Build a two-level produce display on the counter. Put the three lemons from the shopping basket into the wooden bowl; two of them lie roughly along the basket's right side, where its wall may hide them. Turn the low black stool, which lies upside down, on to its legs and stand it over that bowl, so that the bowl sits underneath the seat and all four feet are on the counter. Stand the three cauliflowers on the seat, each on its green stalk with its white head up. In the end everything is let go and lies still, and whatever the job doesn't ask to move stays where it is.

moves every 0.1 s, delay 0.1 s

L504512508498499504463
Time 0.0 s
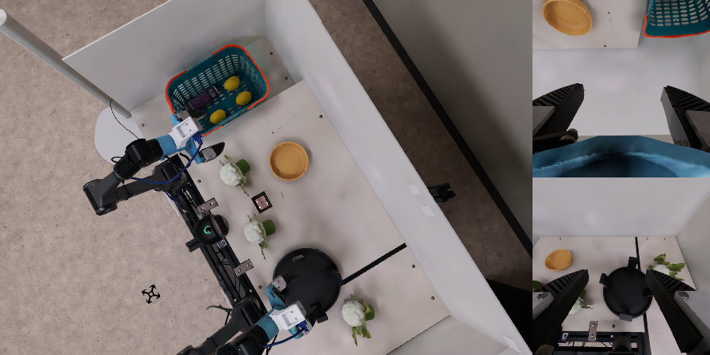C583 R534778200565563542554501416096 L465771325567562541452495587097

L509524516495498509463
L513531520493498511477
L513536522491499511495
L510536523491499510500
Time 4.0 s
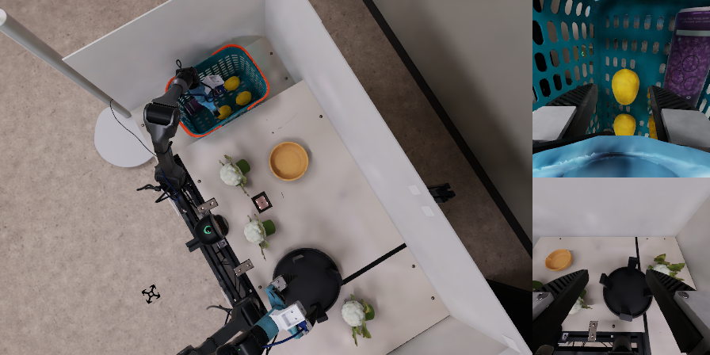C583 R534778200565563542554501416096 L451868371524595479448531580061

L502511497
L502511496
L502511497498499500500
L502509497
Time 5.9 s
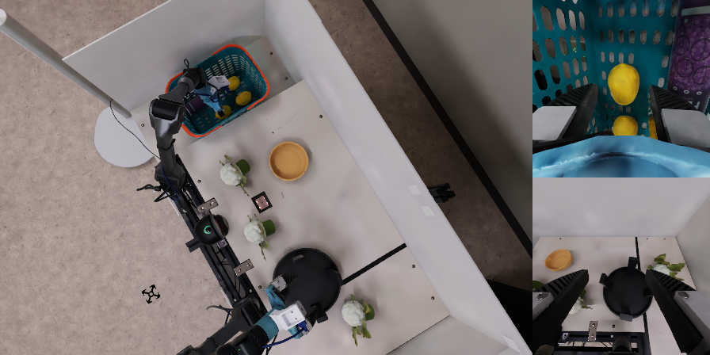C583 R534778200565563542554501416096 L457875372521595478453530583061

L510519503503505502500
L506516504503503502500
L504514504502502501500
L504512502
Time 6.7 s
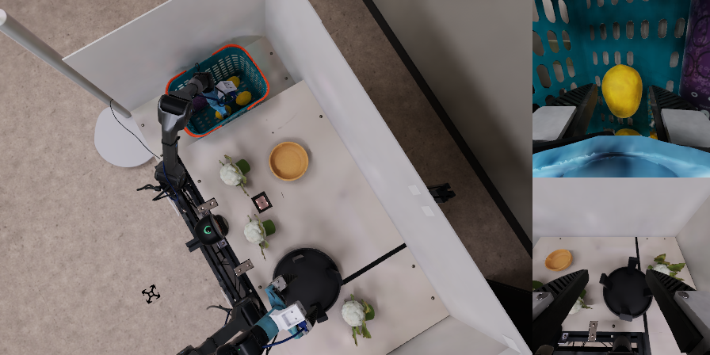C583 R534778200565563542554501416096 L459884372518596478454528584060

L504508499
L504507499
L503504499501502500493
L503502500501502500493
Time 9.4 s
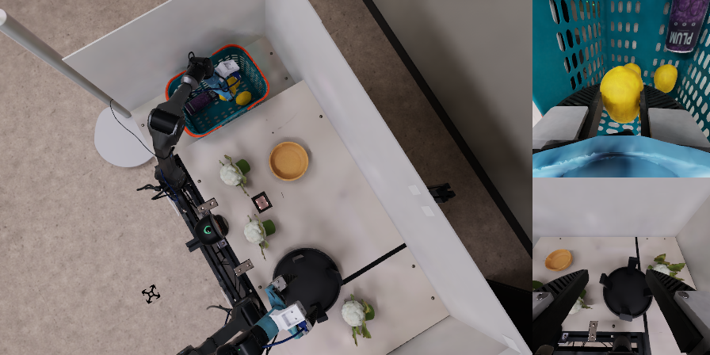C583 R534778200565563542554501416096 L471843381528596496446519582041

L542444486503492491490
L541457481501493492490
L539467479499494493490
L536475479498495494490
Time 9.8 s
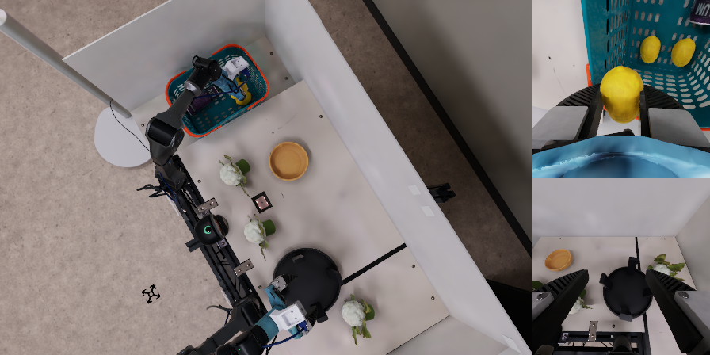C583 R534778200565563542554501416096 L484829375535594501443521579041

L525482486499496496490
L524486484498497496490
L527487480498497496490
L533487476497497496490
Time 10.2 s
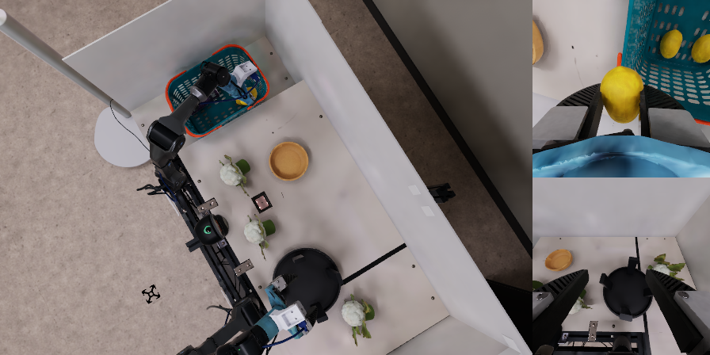C583 R534778200565563542554501416096 L492825368538593499441525577041

L526488483498498497490
L525490482498498497490
L526492479497498497490
L530493473496498497490
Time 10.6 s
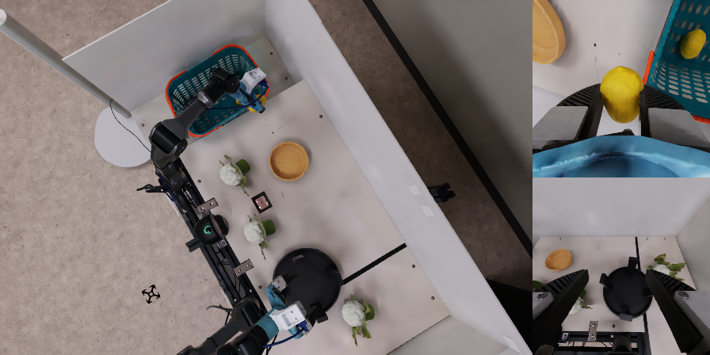C583 R534778200565563542554501416096 L500824360539592496441528576041

L524493481497498497490
L524493480497498497490
L526494477496498497490
L529495471495498498490
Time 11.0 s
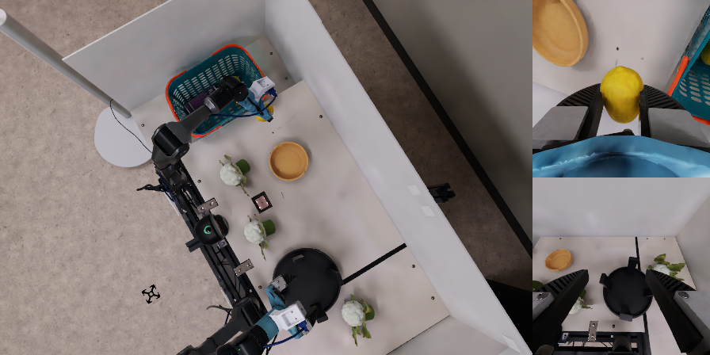C583 R534778200565563542554501416096 L507823351539592492442532575041

L523496480496498498490
L523498479495498499490
L524500475495498499490
L527501468494499499490
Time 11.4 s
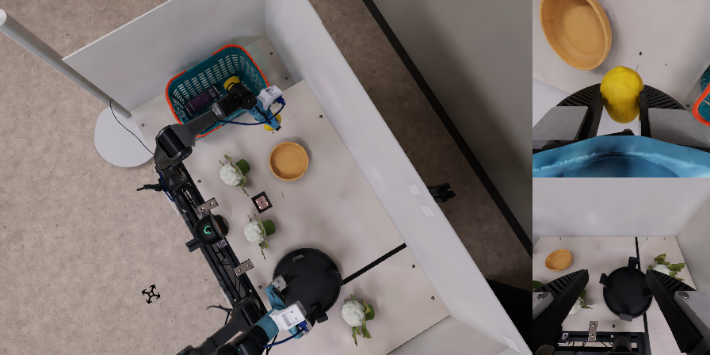C583 R534778200565563542554501416096 L514823343539591487442535573041

L521500476495499499490
L521501477495499499490
L523503475495499500490
L526504469494499500490
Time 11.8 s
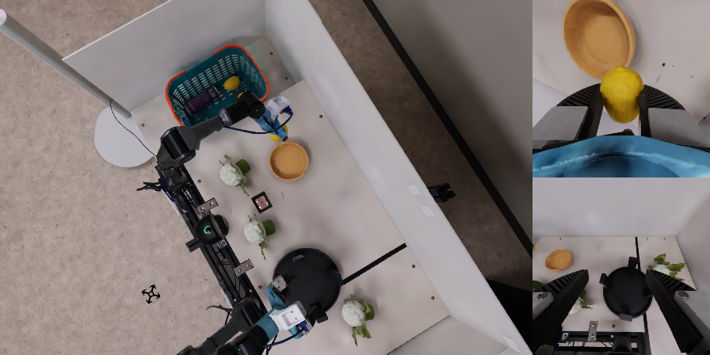C583 R534778200565563542554501416096 L520824333538591481442539572041

L521503477495499499490
L521505477495498499490
L522506476495498500490
L524508473495499500490
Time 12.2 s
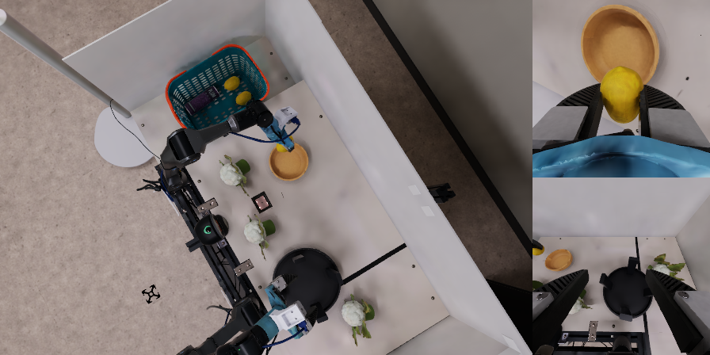C583 R534778200565563542554501416096 L526827323536590476442542569041

L521506477495499500490
L517506482496498499490
L515505486497498499490
L514505489498498499490
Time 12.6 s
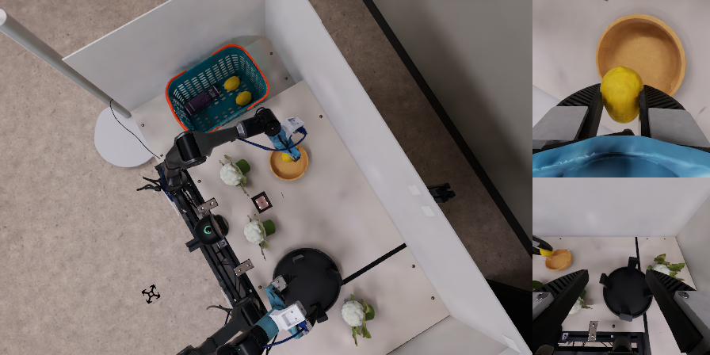C583 R534778200565563542554501416096 L530830315534589472441544567041

L512505490
L511503493498498499490
L511502494
L510502495
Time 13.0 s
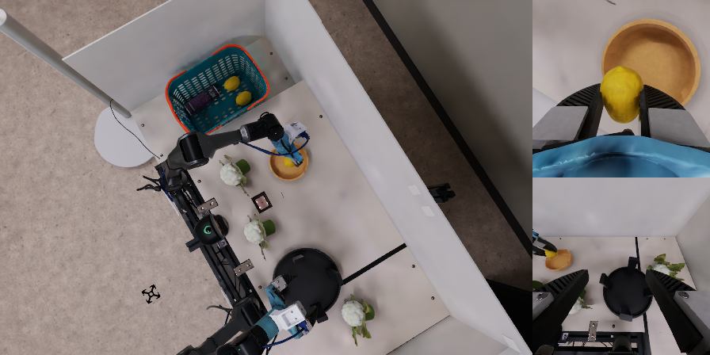C583 R534778200565563542554501416096 L532833312533589470440545567041

L510502495499499498490
L510502495
L508502497
L507500499
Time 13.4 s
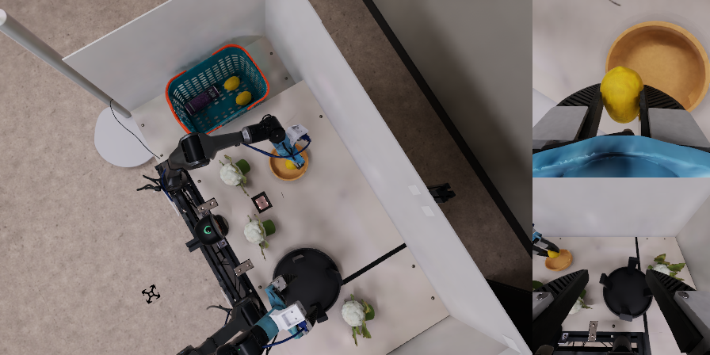C583 R534778200565563542554501416096 L533834310534589469441545567041

L506499500
L506499501
L506499502
L505499502
L505499502
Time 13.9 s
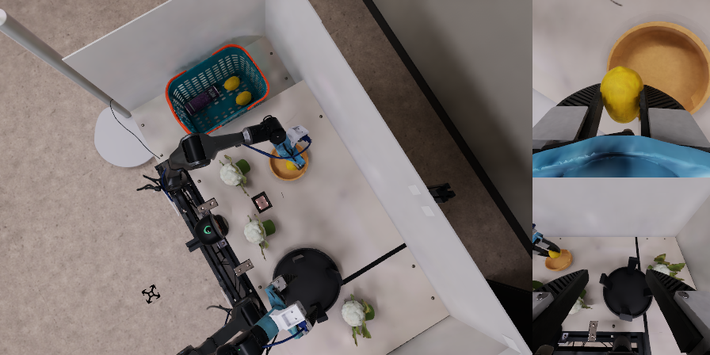C583 R534778200565563542554501416096 L534834309534589469440546566041

L504498502
L502499501
hold
hold
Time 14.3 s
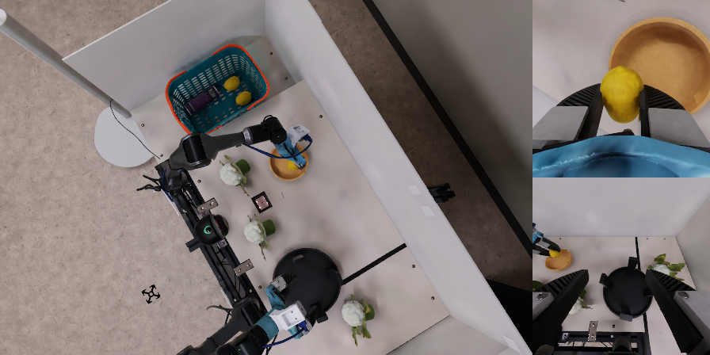C583 R534778200565563542554501416096 L535834310535589470440546566041

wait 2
L502509494498500501490
L504516489
L505518487498500502490
L502520489
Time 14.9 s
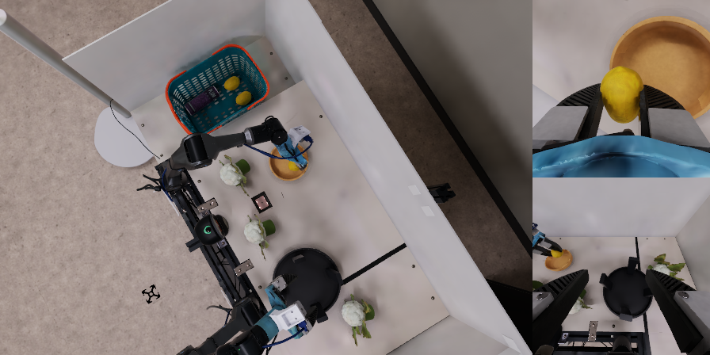C583 R534778200565563542554501416096 L537837308535588468440547565041

L500519493
L499517496
L499515497
L499511497
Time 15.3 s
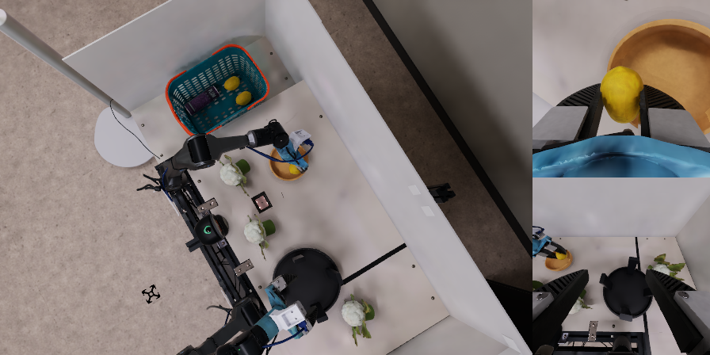C583 R534778200565563542554501416096 L537842307535588468439547564041

L498510496
L498510497
L498511497
L498511497
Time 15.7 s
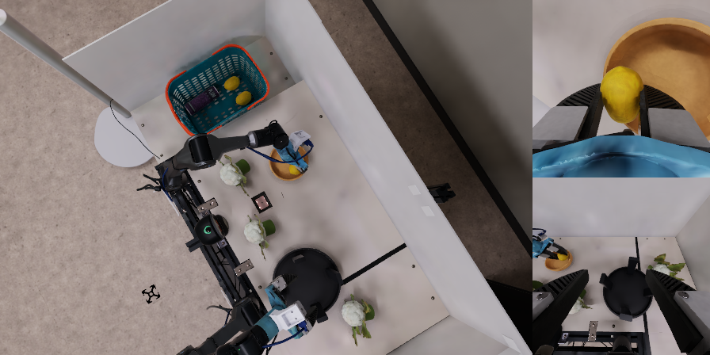C583 R534778200565563542554501416096 L537844307535588468439547564041

L497509497500502501520
L497506497500502501520
L497504497500502501513
L498503498
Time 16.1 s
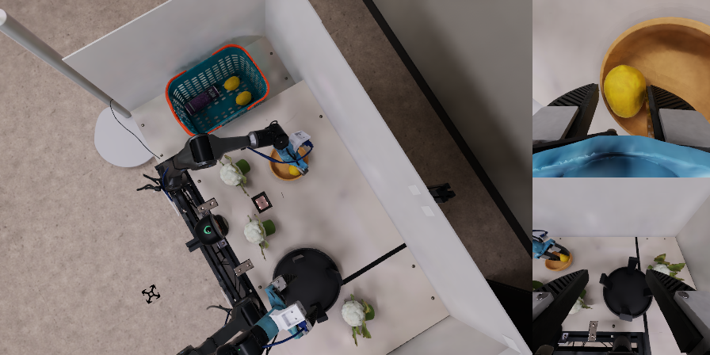C583 R534778200565563542554501416096 L537845307534588468439547564059

L498503498
L498503497
L498502498
L498502498
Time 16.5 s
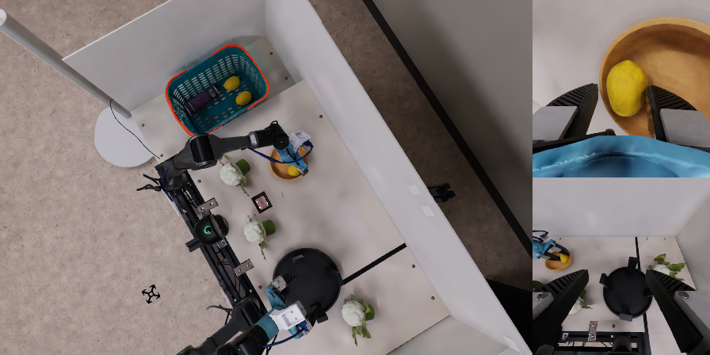C583 R534778201565563542554501416096 L537846306534588468440547564059

L498502498
L498501499
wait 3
L496490502
L494480505
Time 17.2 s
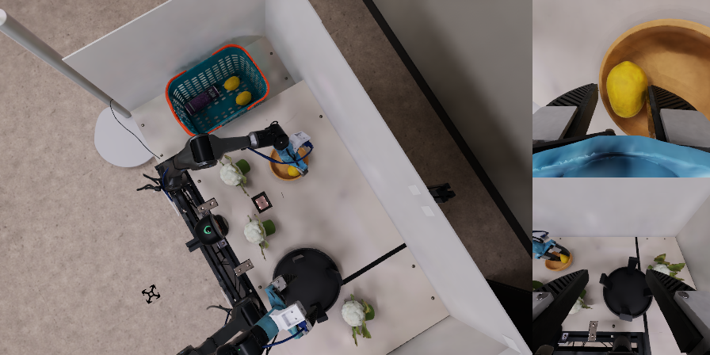C583 R533778201565563542554501416096 L537846306533588467440547565059

L487468518502500500500
L482459531505500499500
L479464542509499498500
L477473545511499499500
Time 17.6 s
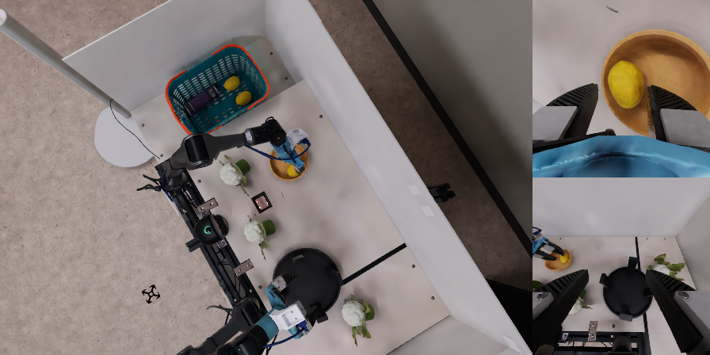C583 R533778201565563542554501416096 L531836311532589468440545566059

L476481544511500500500
L481489531508501501500
L480492530508501501500
L476492534509500502500
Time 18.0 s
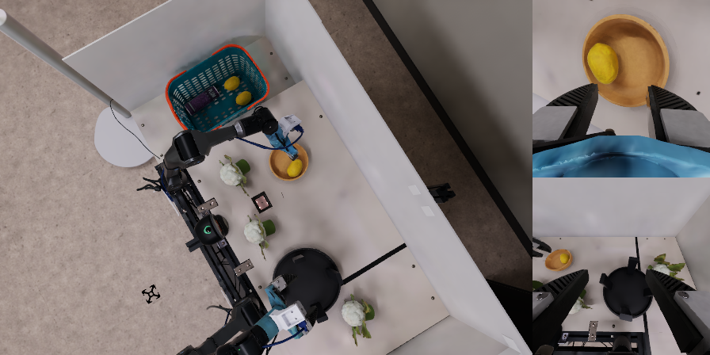C583 R533778201565563542554501416096 L525832321532592476441539570059

L473491539511501502500
L479492531509500501500
L478493532509500501500
L475493534510500502500
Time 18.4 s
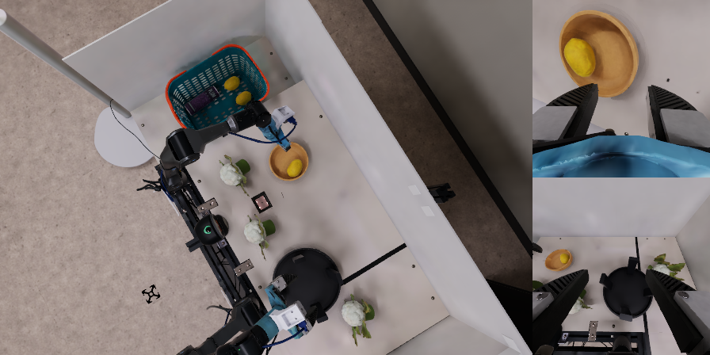C583 R533778201565563542554501416096 L518830330530594484441532574059

L472492539511501503500
L478493531509500502500
L477494531509500502500
L474494534510500502500
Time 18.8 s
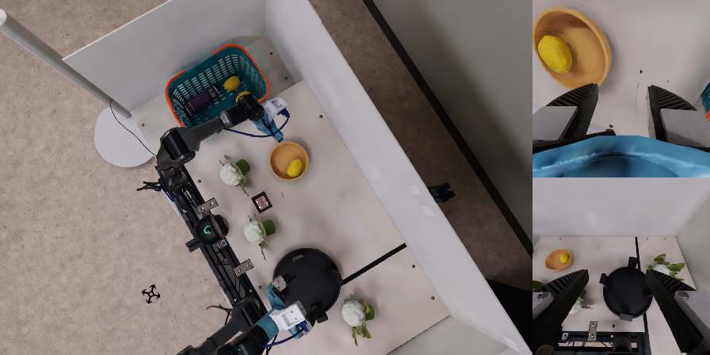C583 R533778201565563542554501416096 L511829339527596491441524577059

L471493539511500503500
L478494532509500502500
L478495532509500502500
L475496535510500503500
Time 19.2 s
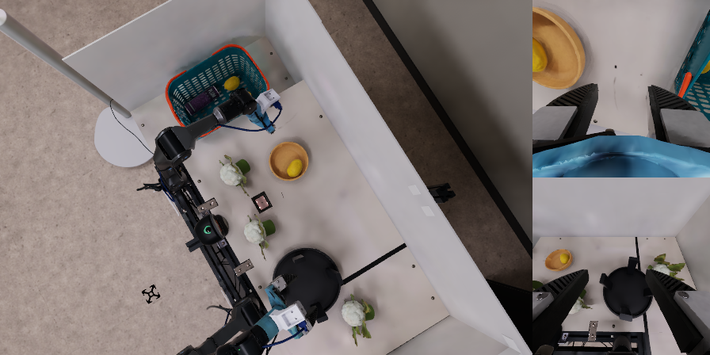C583 R533778201565563542554501416096 L504828348524597499441516579059

L472495540512501503500
L479495533510500502500
L479496534510500502500
L478497537511500502500
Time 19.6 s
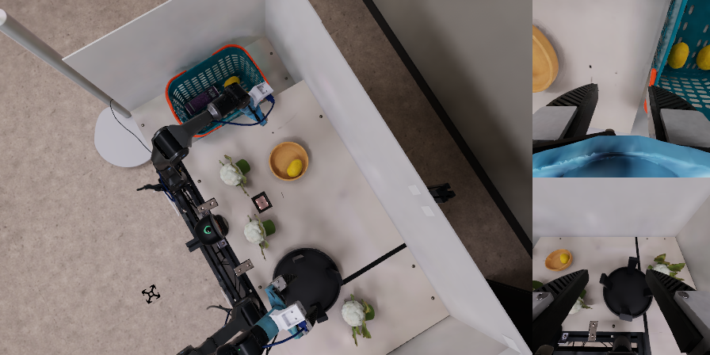C583 R533778201565563542554501416096 L497828357520598506442507581059

L475498542513501503500
L481497534511501502500
L480499535511501502500
L478501538511501503500
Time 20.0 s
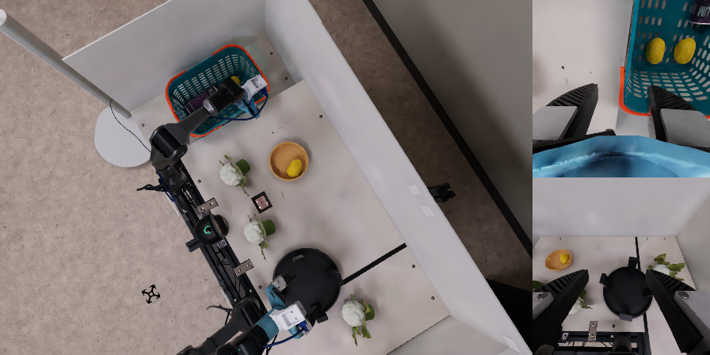C583 R533778201565563542554501416096 L490829366517597514443498582059

L476503542512502503500
L481501534510501502500
L481506534510501503500
L479511536511502504500
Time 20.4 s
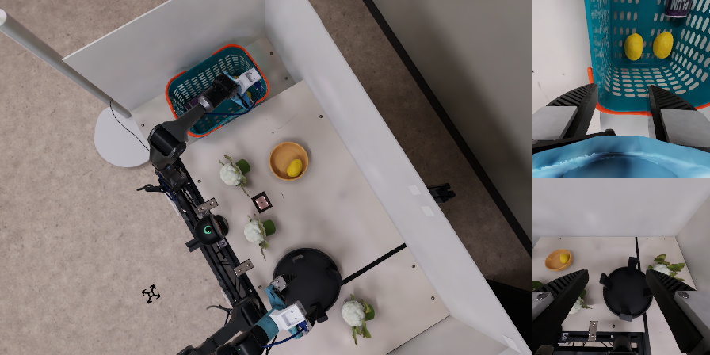C583 R533778201565563542554501416096 L484830375515596523446489583059

L476515540512502505500
L481511532509502504500
L482513530509502505500
L480516532510502505500
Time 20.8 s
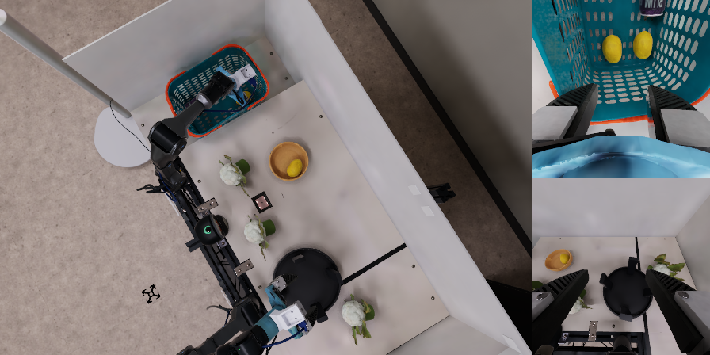C583 R533778201565563542554501416096 L478836383511595530449480583059

L478521535511503506500
L483515528508502505500
L484519525508503505500
L485524525509504505500
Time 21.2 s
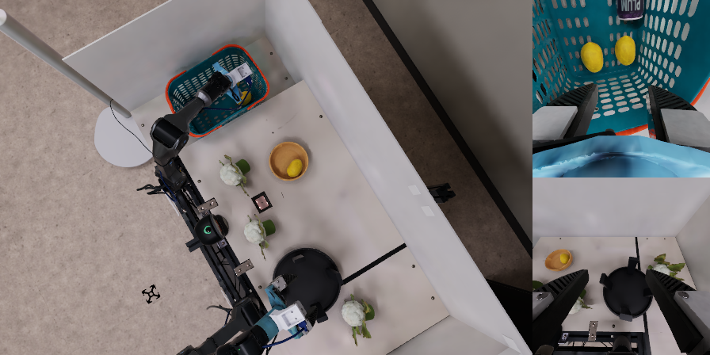C583 R533778201565563542554501416096 L472843390506593536453470583059

L484531526510505506500
L488522521507503504500
L491523517506503503500
L495527514506505502500
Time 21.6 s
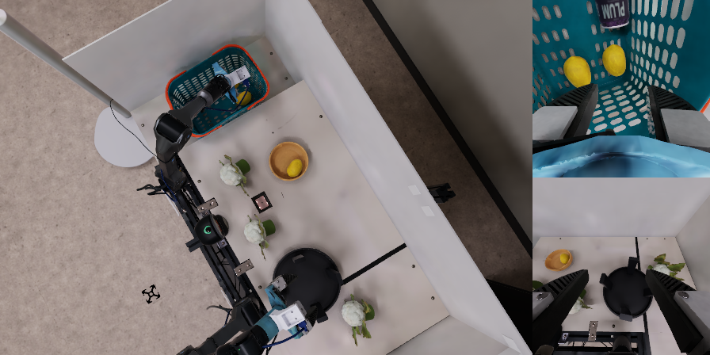C583 R533778201565563542554501416096 L469853395502591541460463584059

L496531513506506502500
L496527511505505502500
L498522510503504500500
L500517509503503499500
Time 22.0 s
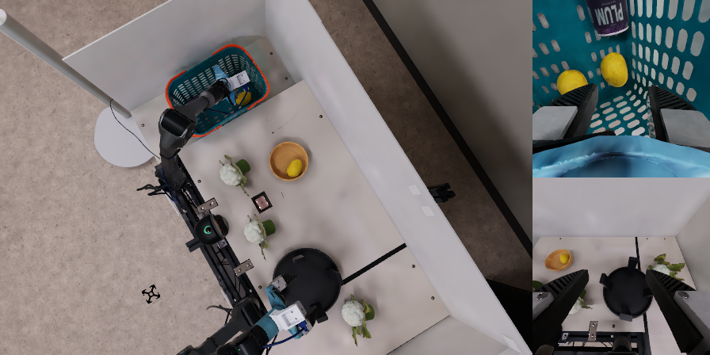C583 R533778201565563542554501416096 L467864396502590544467459585059

L501514508502502499500
L501512507
L500509506502501499500
L501507506
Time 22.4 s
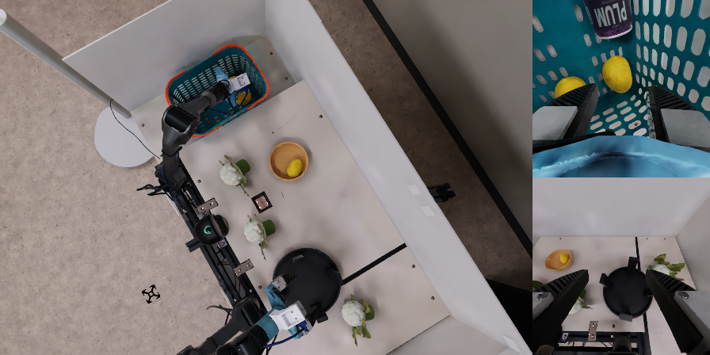C583 R533778201565563542554501416096 L468869397503590544469459586059

L501507506502502498500
L500507506
L500507505
L500505505
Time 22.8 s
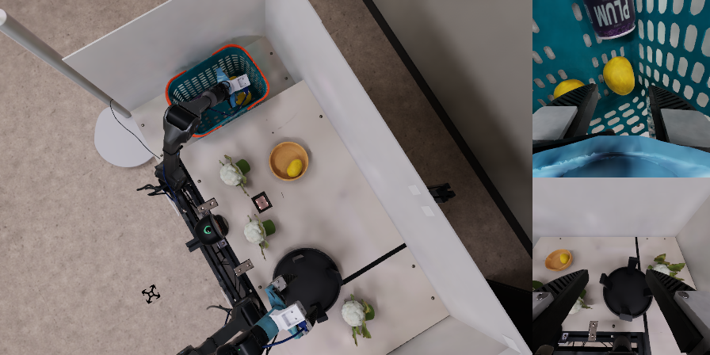C583 R533778201565563542554501416096 L468872397504589545471458586059

L500502504
L499500504
L499499504
L500498504
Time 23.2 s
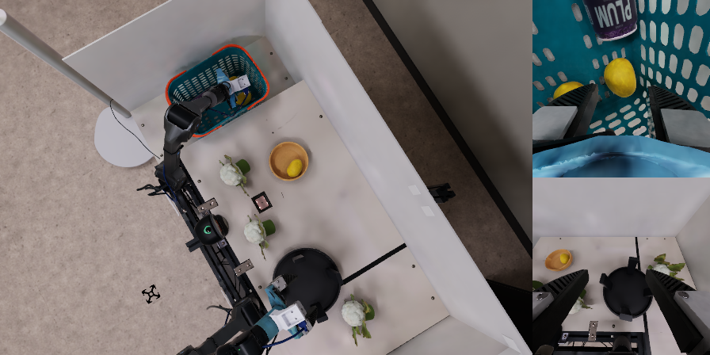C583 R533778201565563542554501416096 L468872397504589545471458586059

L500498504
L500499504
L500499503
hold
